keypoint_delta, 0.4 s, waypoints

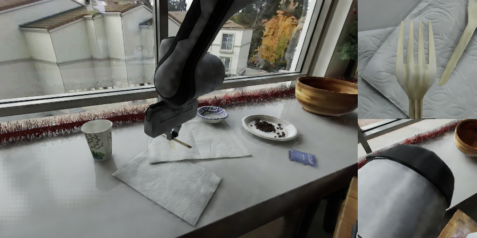R -13 317 502, -2 100 -2, 66 3 75, 8. Camera 405, 1 46 89, 100 -2 0

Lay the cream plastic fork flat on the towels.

R470547504507501508504500498
